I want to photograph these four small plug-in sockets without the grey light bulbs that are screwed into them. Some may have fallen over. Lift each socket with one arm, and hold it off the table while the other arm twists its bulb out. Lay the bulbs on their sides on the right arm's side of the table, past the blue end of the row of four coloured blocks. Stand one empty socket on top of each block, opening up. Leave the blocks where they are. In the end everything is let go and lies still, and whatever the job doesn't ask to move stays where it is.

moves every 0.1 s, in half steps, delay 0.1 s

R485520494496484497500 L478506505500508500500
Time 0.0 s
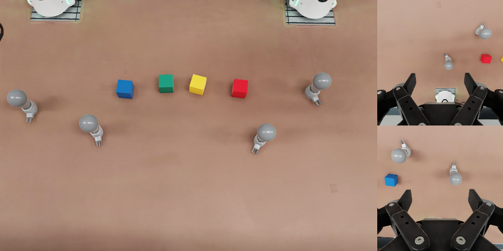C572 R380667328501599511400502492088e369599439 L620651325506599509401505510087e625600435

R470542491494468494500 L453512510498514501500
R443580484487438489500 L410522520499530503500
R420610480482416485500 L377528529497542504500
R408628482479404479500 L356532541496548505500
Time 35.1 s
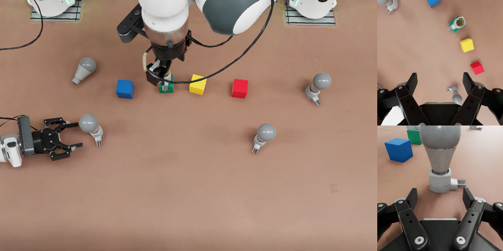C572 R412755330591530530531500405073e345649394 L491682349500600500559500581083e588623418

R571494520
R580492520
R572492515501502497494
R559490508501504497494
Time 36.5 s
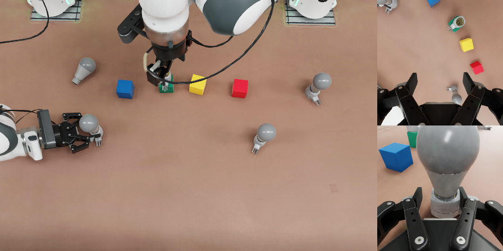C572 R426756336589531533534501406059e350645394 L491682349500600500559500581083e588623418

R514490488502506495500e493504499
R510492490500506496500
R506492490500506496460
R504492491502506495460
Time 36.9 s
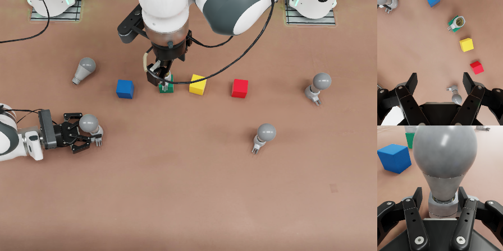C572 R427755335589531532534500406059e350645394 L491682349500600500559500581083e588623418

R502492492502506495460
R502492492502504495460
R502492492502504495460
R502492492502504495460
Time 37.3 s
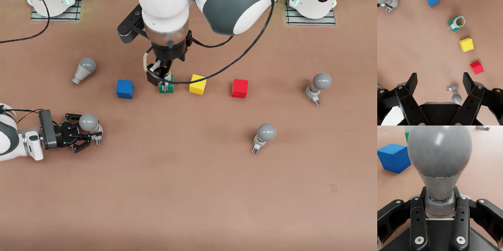C572 R427755335589532532533500406042e350645394 L491682349500600500559500581083e588623418

R502492492502504495460
R502492492502504495490
R505492493502504495490
R503494494502504495490
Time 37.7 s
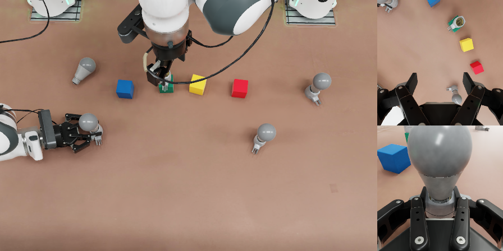C572 R427755335590531532533500406042e350645394 L491682349500600500559500581083e588623418

R504496495
R504474498
R505448497
R504398500
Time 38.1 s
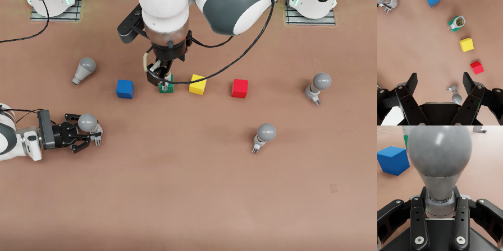C572 R427753334590530530532500405042e349644395 L491682349500600500559500581083e588623418

R504356503
R527336512504504503490
R552334524505508504490
R595370539505512504490
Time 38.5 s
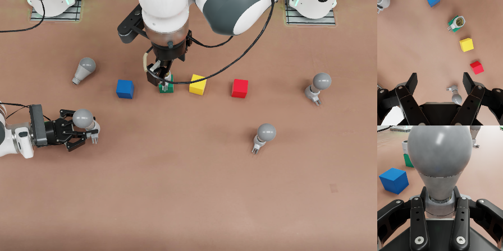C572 R430736332592528529531498405042e350635399 L491682349500600500559500581083e588623418

R626410549506516506490
R648456553506518506490
R657484553506520506490
R661498548506520506490
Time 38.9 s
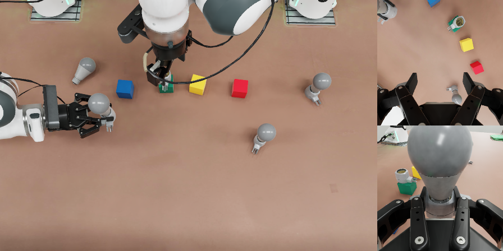C572 R449720338594527521523498403042e356621408 L491682349500600500559500581083e588623418

R658500543503520505490
R656498537499520503490
R655494533496520502490
R636492528496518502490
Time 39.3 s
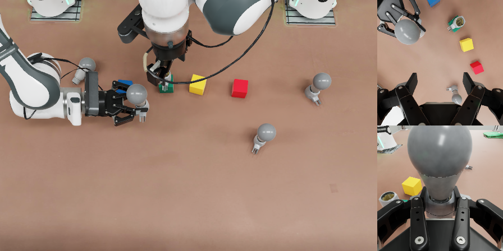C572 R474721345595528511511501401042e365618410 L491682349500600500559500581083e588623418

R621490520496514502490
R590490510498510501490
R565490498497508499490
R540488485496508497490
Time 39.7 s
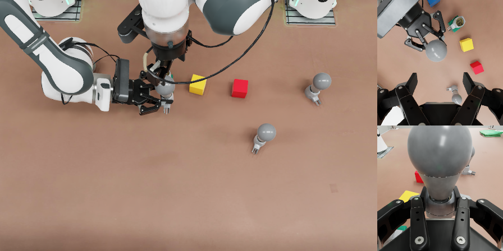C572 R491721352595531505505502400042e372618411 L491682349500600500559500581083e588623418

R524488478497506495490
R518488474497504495490
R516488475497502495490
R516488475
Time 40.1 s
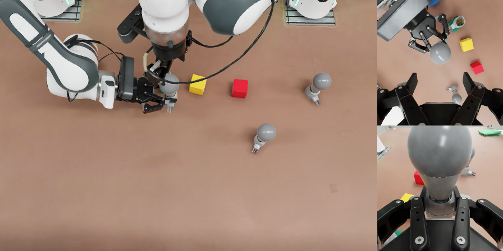C572 R493721352595531504503501400042e374618411 L491682349500600500559500581083e588623418

R514488476
R515488478
R515490478
R515490478
R515490478
R515490478
R515490478
R514492481
R513496486
R511500494
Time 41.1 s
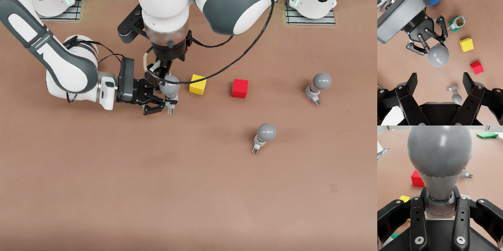C572 R494720350595530502502500400042e374618411 L491682349500600500559500581083e588623418

R508502498
R504502500
hold
Re511494508
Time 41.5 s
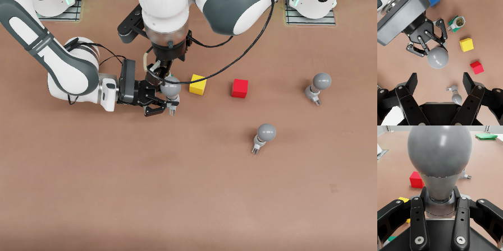C572 R495720349596529502502500400042e374619410 L491682349500600500559500581083e588623418

Re511494508
R502498504
R501496506
R500492504
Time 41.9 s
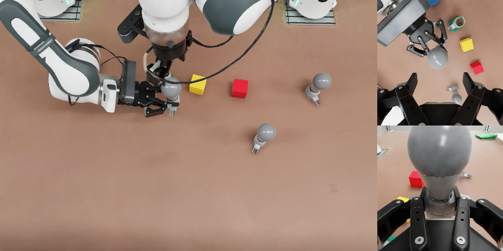C572 R495721349596529502502500400042e375619410 L491682349500600500559500581083e588623418

R497492504
R497492504
R497494504
R498494505
R497494504
R498494505
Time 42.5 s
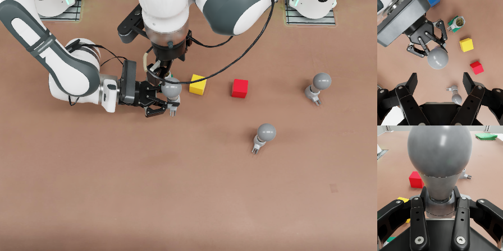C572 R496721349596529502502500400042e375619410 L491682349500600500559500581083e588623418

R497494504 L497530499
R497494504 L493560499
R497494504 L490592499
R498494505 L491616500
R498494505 L496608502
R497494504 L501592502
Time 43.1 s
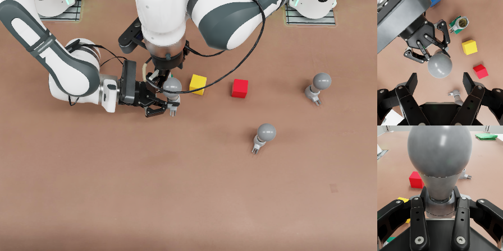C572 R496720349596529502502500400042e375619410 L489694349500600501559499580083e588625416

R497494504 L505566502
R497494504 L508550502
R497494504 L508534502496496500496
R497494504 L506526503495496498500
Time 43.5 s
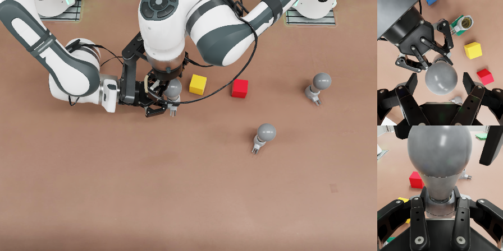C572 R496720349596529502502500400042e375619410 L489705349500600503560498580083e588627415

R497496504 L505518502495496498460
R497496504 L505512502495496498460
R497498504 L504508500495496498460
R496498505 L504508500495496498460
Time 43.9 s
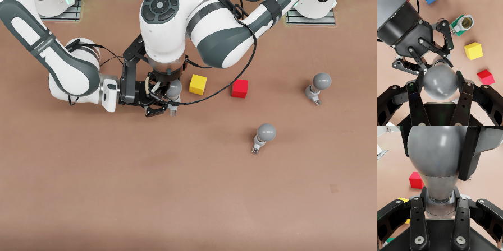C572 R496720348596529502502500400042e375619410 L489706349500600503560498580060e588627415

R498498505 L504508500495496498460
R498498505 L504508500495496498460
R498498505 L504508500495496498460
R498498505 L507508501
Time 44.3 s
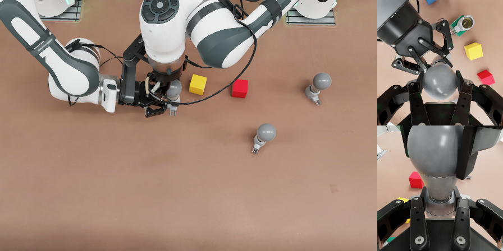C572 R496720348596529502502500400042e375619410 L489706349500600503560498580059e588627415

R498496505 L507506501
R501494506 L507504501
R501492506 L509502500
R503490505 L509498500496478497490
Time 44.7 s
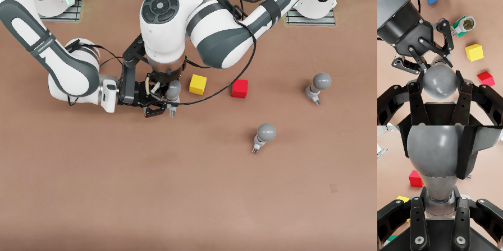C572 R495721348596529502502500400042e375619410 L488707349499600502558499581059e588626415

R503492505 L509496500496454497490
R503492505 L509492500496420497490
R500494504 L509488500496396497490
R500494504 L510484501498384496490
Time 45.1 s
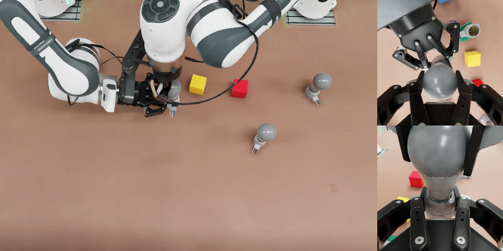C572 R495720348596529502502500400042e376619410 L488707349499600501534499594059e588626415

R501496506 L511480503498382496490
R500498504 L510478506501390497490
R498502505 L510476506502398499490
R497504504 L508474507502406499490
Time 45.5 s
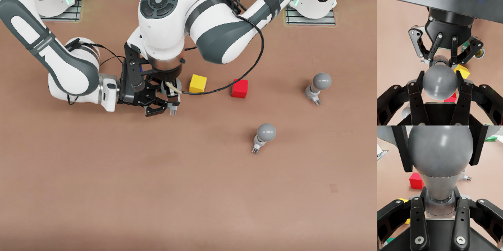C572 R496719349596528502503500400042e376619411 L489705348500600499474501597059e587625417

R495506503 L507472508503410501490
R495508503 L505470509503412501490
R494510501 L503468510504410500490
R494510501 L501468511505402502490
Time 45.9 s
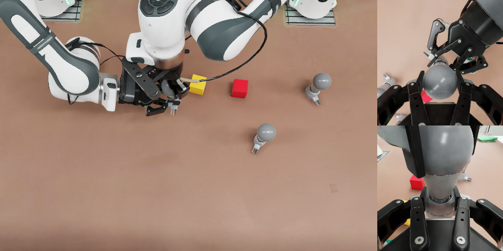C572 R496719349596528503503500400042e376618411 L489704348500600498432502574059e586624419

R494510501 L500466512505396502490
R494510501 L498464513505388502490
R494510501 L496464514504382503490
R494510501 L494466515504392503490
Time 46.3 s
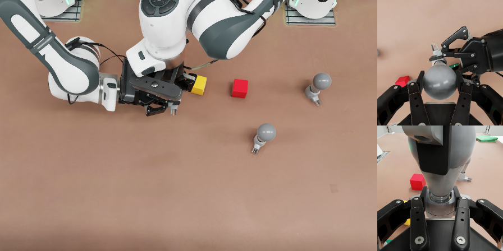C572 R496718349596528503503500400042e376618411 L490703347501600498403501526059e585623420

R494512501 L493466516504402503490
R494512501 L491466516504436503490
R494510501 L490466515504466503490
R494510501 L490466515504486503490
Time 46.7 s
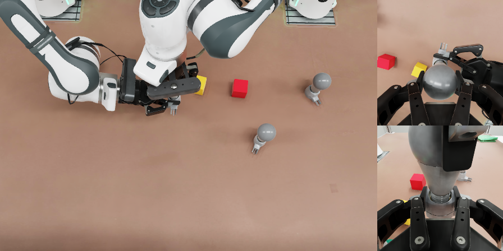C572 R496718349596528503503500400042e376618411 L491703347501600499402501482059e584623422

R494510501 L490466515504494503490
R494510501 L490466515
R494510501 L490466515
R493512499 L487468514
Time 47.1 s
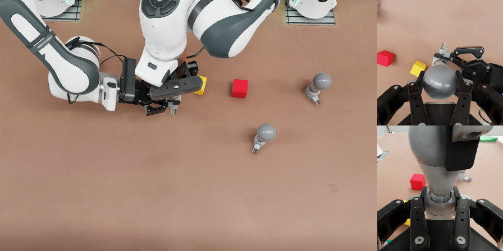C572 R496718349596528503503500400042e376618411 L491702347502600499403501476059e584623422

R493514499 L488472511
R495514498 L490480510
R498506496 L500498504
R501500493 L507514501
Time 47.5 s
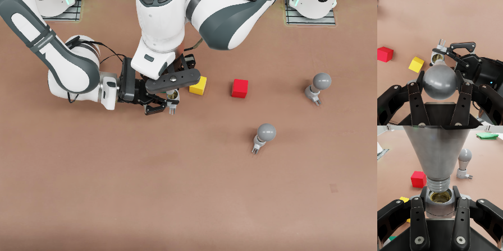C572 R495720350595530502503500400042e376618411 L488696349499600500403499476059e583622423

R501500493 L510520497
R502500495 L510522497
R502500495 L510522497
R502500495 L510522497
R502500495 L510522497
R502500495 L510522497
R504500495 L509522495
R504500495 L505520497
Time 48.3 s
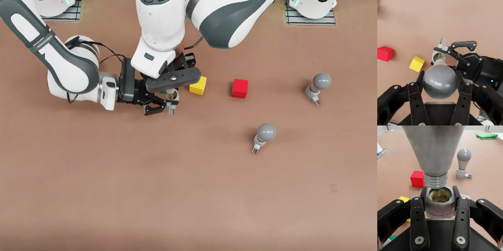C572 R495720350595530502502500400042e375618411 L489696349500600500403500475059e583622423

R505500497 L504516498
R505500497 L501512497
R505500497 L501510497
R505500497 L501508497
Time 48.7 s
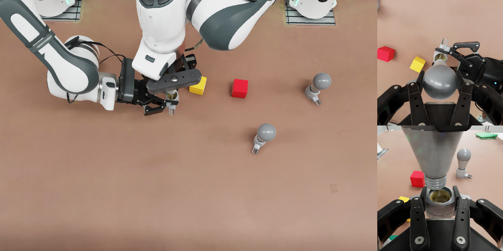C572 R495720349595530502502500400042e375618411 L489697349500600500403501475059e583622423

R505500497 L501508497
R505498497 L501508497
R505498497 L501508497
R505498497 L501508497
R504498498 L501508497
R504498498 L500508496
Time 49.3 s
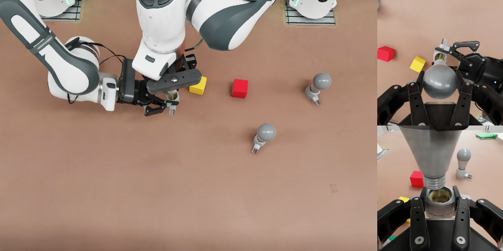C572 R495720349596529502502500400042e375618411 L489697349501600501403501475059e583622423

R502496499 L498506496
R502496499 L497504495
L497502495
L497502495
L497502495
L497502495
L497502495
